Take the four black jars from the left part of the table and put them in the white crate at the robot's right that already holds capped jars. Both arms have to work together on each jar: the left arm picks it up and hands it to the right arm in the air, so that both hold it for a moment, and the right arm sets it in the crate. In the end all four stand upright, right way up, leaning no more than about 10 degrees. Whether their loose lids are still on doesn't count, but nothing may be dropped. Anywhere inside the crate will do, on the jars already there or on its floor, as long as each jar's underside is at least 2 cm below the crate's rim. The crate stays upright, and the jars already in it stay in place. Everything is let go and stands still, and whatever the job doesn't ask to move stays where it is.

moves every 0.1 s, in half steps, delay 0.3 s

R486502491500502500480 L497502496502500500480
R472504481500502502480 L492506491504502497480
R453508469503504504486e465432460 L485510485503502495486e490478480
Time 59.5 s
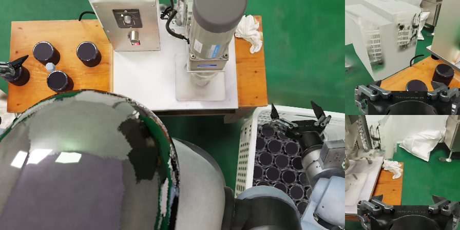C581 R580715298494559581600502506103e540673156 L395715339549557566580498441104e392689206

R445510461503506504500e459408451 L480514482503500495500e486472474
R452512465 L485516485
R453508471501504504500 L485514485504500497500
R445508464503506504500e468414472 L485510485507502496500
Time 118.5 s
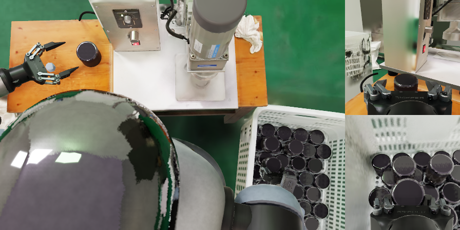C581 R599832258511585552598500479062e561692179 L431727335584527547549500413083e370674215

L500504498
L500504498
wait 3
R502514500 L511522504
R502528500 L524540509
R500536498 L534550517
R499536496 L539554520
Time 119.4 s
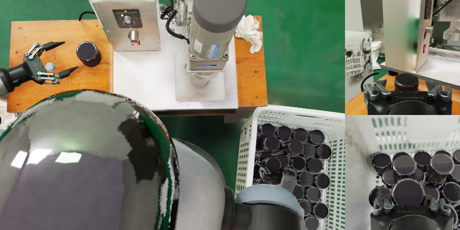C581 R599834259511584553598500480062e561694181 L432730336584528547549500413083e371677216

R499532496 L535552519
R499526496 L530548518
R499518496 L521534514
R499512496 L515522511
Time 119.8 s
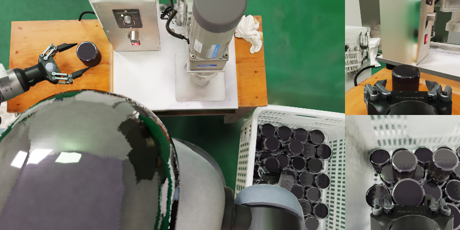C581 R599840259511584553598500480062e561697185 L438739339584528547548500413083e373681220

R500506498498500500519 L506510507500500500462
R498502498498500500519 L501504504500500500461
R500500498498500500515 L498500502500500500472
R500500498500500500505 L498500500500500500484
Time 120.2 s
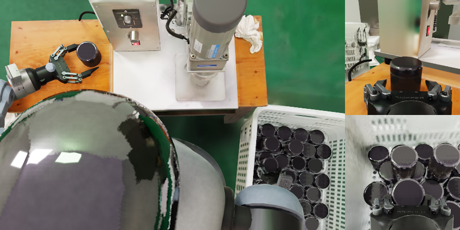C581 R599842258511585552598500480070e561698188 L442744341584528547548500413068e376685223

R501502496 L498500500500500500483
R501502494 L500500500500500500483
R499502496
R498484488 L498486500
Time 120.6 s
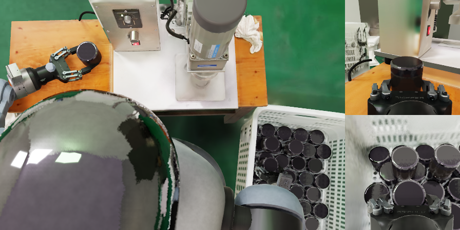C581 R599842259511585552598500480079e561698188 L442744341584528547548500413062e376685223

R495466477 L498470500
R496438464 L500440502
R494418462 L501420504e491480477
R494400473 L503412504e493480477
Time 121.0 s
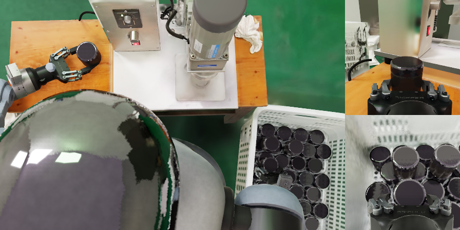C581 R598839257511585552598500480079e561695183 L441742340584528546549499413062e375684222

R494392483 L502412502
R497430496 L502446500
R498476502e491488486 L502478500
Re489502498 L502496500
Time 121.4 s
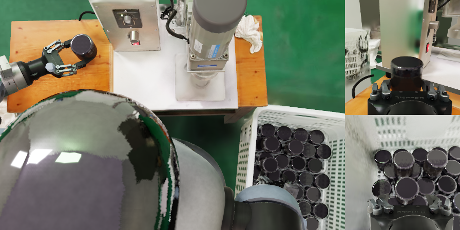C581 R597821250511585551598500479079e561685170 L441727341584528547549499413062e373681219

L500496500
L500496500
L500496502
L500494502
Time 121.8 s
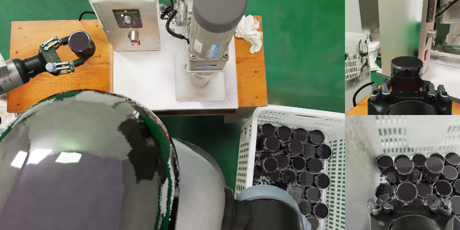C581 R597818250511585552598500480080e560680166 L441725341584528546549500413062e372679218

L500494502
L500494502
L500494502
L500496502
L502496500
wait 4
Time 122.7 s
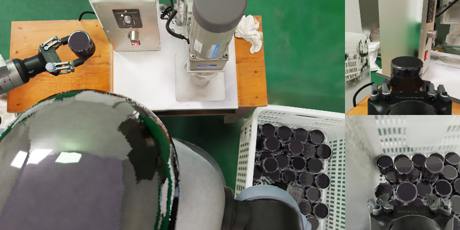C581 R597818250511585552598500480080e560680165 L441724341584528546548500413062e373679217

R500480500 L504500481
R500460500 L511500463
R500438502502498500500 L523502446
R503426505 L532502440
R503428505504496499500 L535500442500502500490
R502426508506496499500 L542500446
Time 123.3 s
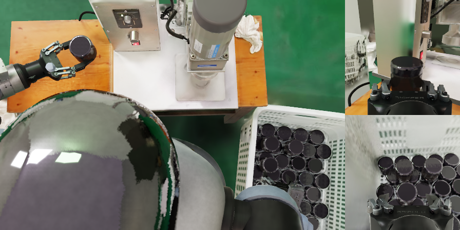C581 R597811250510585552598500480080e560676162 L444724334584528547549500413062e374677212

R499426504 L548500449500504500490
R497428505502498500500 L551500450
R493428508504496499500 L554500456502506500490
R491426508506496499500 L560502457502508500490
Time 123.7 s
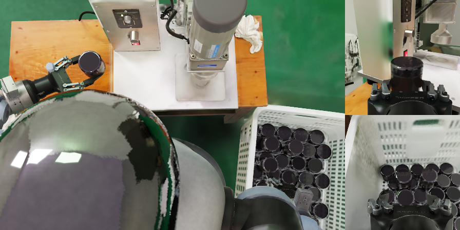C581 R598797250510584554598500481080e561666156 L452724323585528545547500412062e378674204

R489430506e483456477 L559502461500510502490
R482430510506498499500e477460478 L560502463500512502490
R474428514508498500500 L562500464502514502490e516514497
R472434512506498501500 L560502467502514502490e516516499
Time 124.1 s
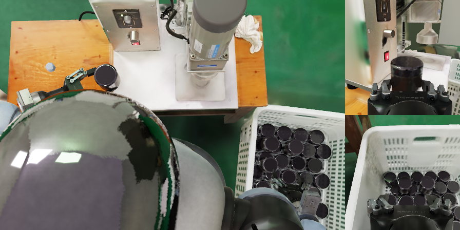C581 R596781251509582556599500483080e559655150 L464725314587529540541502409062e381673200

R466438515508498500500 L563500470504514501490
R459438517510498500500 L568502471505516503490
R458442515508498500500 L566500474504516501490
R455446518508498500500 L564498474504518501490
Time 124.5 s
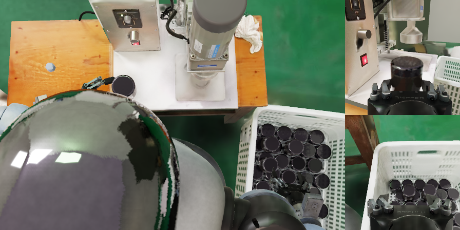C581 R590768253508579561599501485080e554647147 L476727307590531531532505405062e382676201

R451448521510498500500 L566504472505520503490
R449452519511498502500 L566502474505520503490
R446454517511500502500 L566502474505518503490
R444454518511500502500 L566504474505518503490
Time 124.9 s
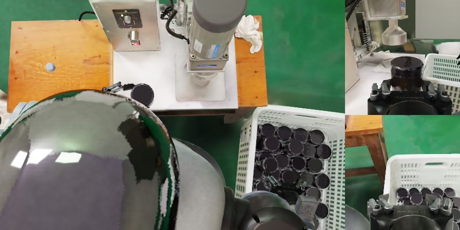C581 R582759256508576565599502486080e549641144 L487728302592532522521508402062e383680205

R444456518511498502500 L566504474504518501490
R447454519511498502500 L566504476504518501490
R444454518511500502500e499460496 L566510476505518503490
R447454519511500502500e510458498 L564510476504516501490
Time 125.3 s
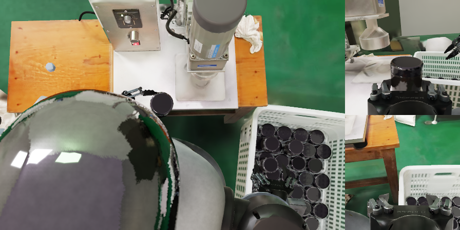C581 R571750259506571571599504487080e544635143 L500729296593534511508511401062e384686211

R442456516511498504500 L564510476504516501490e534538527
R443454518511498504500 L566514474505516503490
R446456517509498502500 L565510478505516503490
R449454519511498502500e515466501 L566512476505516503490
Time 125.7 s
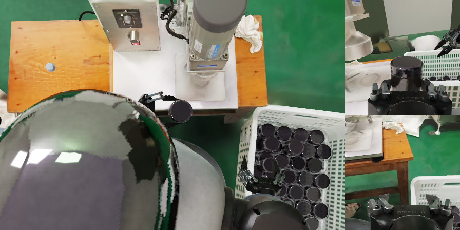C581 R560740263505565576599506489080e542628142 L513732291593536501495515401062e389693218

R448454517511500504500e523466503 L567514478506516501490
R448460513509498504500 L560514475504516501490
R468474511 L536510486502510502490
R477480509504500501500 L530508489502506502490
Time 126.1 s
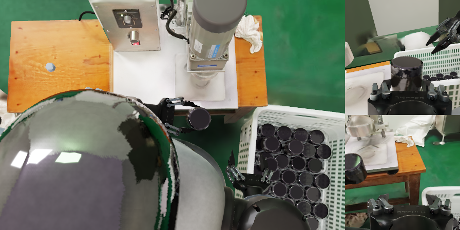C581 R550732266503559580599508490080e541622142 L526734287592538492484518403062e395700224

R475478509e523488503 L532512489502506502490
R475478509505500503500e529486504 L532506487502508500490
R475480507505498503500 L525506491502506502490e503510532
R484486503 L521506494e496506531
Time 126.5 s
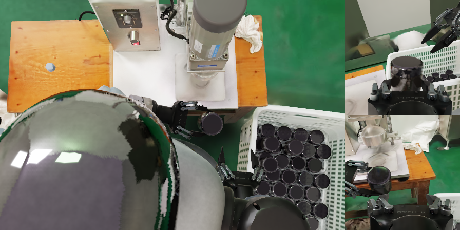C581 R544727268503557582599509491080e541619142 L533736284591540488478520404062e400703229

R489488504502502502500 L517506492502504502490
R491490504e519498502 L513506493
R491492504e525498503 L511506496500504500490
R489492504502498502500 L511504496
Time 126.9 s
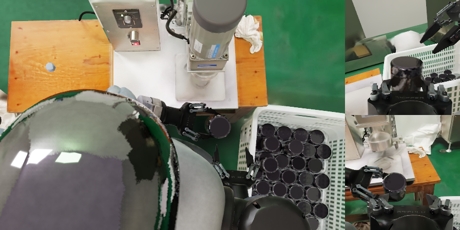C581 R540724269501555584599510492080e544617143 L537737282590540485475521405062e401705233

R491492504 L512502498502504500490
R490492502 L513502495e497504523
R492494502 L510502498e492502522
L504504497
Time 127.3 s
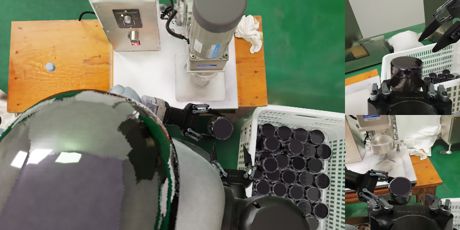C581 R539722270501554584599511492080e546617143 L539738282590541484473521406062e402706235

hold
hold
hold
hold
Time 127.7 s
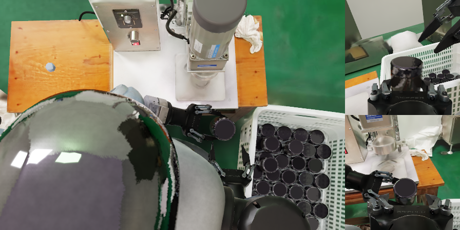C581 R538722270501554584599511492080e546618143 L540738281590541483473522406062e401706237

hold
R498520521492500500500
R494538540486498501500
R494528550490498502500
R497518535492498502500
R498514529494500501500
R498516527494500501500
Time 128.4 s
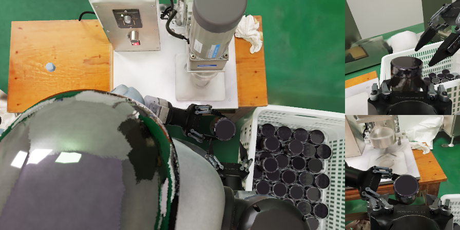C581 R537729276500562579599511492080e546628143 L540738281590541483473522406062e401706237

R499514525494500501500e512550508
R500510520496498501500e514540507
R497508517496498501500
R499508515
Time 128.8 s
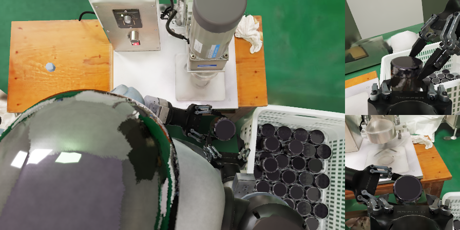C581 R537732279499566575599511491080e547637143 L540738281590541483473522406062e401706237

R499504515498500500500
R500508510
R501506512498500500500
R500508510496500501500
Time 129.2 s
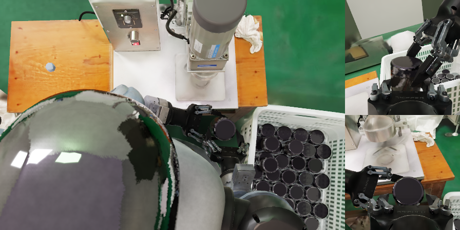C581 R536734282498568573599511492080e548644145 L540738281590541483473522406062e401706237

R500502508498500500465
R499498504500500500465
R500500502500500500475
R498500502500500502483
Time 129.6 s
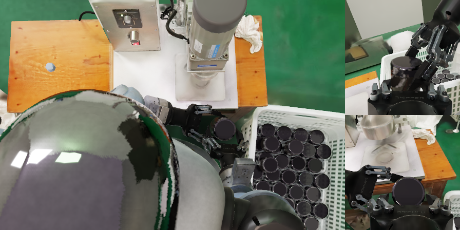C581 R537736283498570572599511492071e548647145 L540738281590541483473522406062e401706237

R498498502500500502483
R498498502500500500483
hold
hold
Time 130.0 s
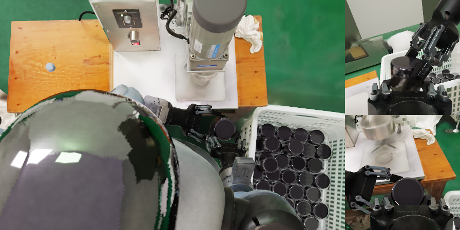C581 R537736283498570572599511492063e548648146 L540738281590541483473522406062e401706237

hold
hold
L500500500500500500522
L500500500500500500522
L500500500500500502518
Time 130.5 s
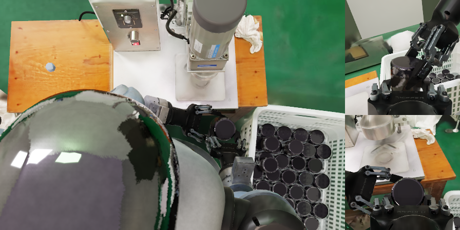C581 R537736284499570571599510492063e548648146 L540738281590541483473522406062e401706237

L500500500500500502506
hold
hold
hold
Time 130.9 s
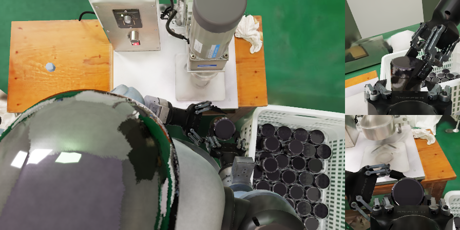C581 R536736284498570572599511492063e548648146 L540738281590541483473522406083e401706237

R520500498 L492498502
R540500496498500500490 L486494503
R561506489494500499490 L478492505
R571510487493500497490 L474492503
R569510488495500495490 L476492503
R565518480493502497490 L477492505
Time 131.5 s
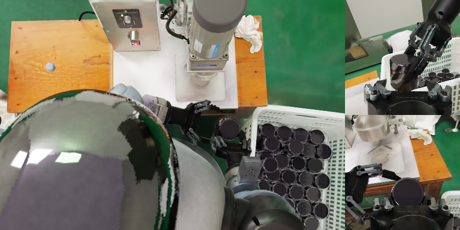C581 R543735283497571571599512492063e550647146 L538737282590541483472522407083e400705237

R566526474493504497490 L475490505
R562528473493502495490 L475492505498498500500
R557532468495502497490 L477492505
R558536465495504497490 L475494505498496498500
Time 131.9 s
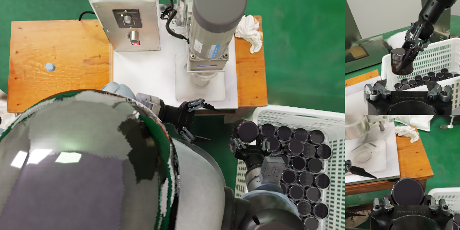C581 R558739280500573568599510490063e553644146 L533734283590541483473522406083e396704237

R553540462493506497490 L477494507
R552536465495504497490 L475496507498496500500
R556540464493504497490 L475494509498496498500
R554538464493504495490 L475496507498496498500
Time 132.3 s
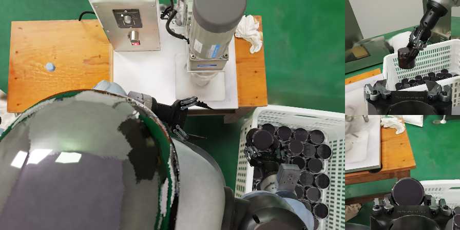C581 R567744275502575566599508487063e554643146 L529733284590540484474521406083e393702236

R552536467495504497490 L475496507498494500500
R554538464495504497490 L475494509498492500500
R554538466495504497490 L477496509498492498500
R552536467495504497490 L475498509498492498500
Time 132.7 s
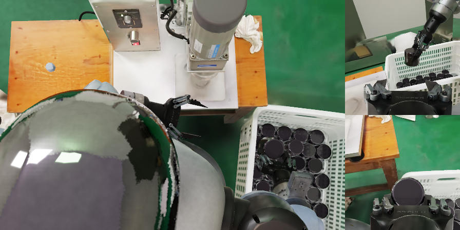C581 R577751268505577564599506485063e556643146 L525732285591540487477520405083e389699233

R558538465493504497490 L473498510498492498500
R554538466493504497490 L476498511498492498500
R553540470495506497490 L478498511496492499500
R553544470496506499490 L476496511496492499500
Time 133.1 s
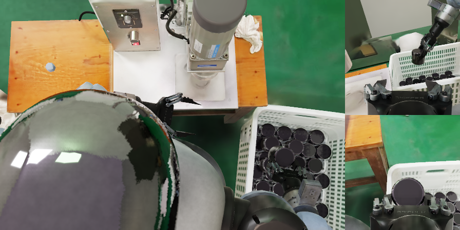C581 R587758262508579561598504482063e557644147 L520730287592538491483519403083e386697230

R551542473496504499490 L478498511498492498500
R551546473495506497490 L478498511498490498500
R552550475495506497490 L475496509496490499500
R546550478494506499490 L477496509498492498500
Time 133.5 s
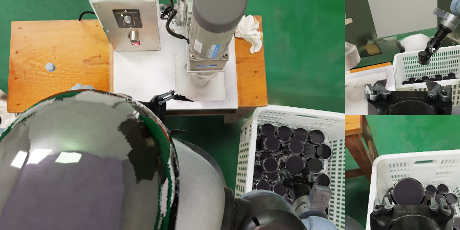C581 R598767256511580558598502478063e560648149 L515730290593537496489517402083e384694226

R545552482494506499490 L478496511498492498500
R544558487496506501490 L476496511496490499500
R540556487496506501490e506544519 L476496511498492498500
R537560492496506499490e503550522 L475494509498492498500
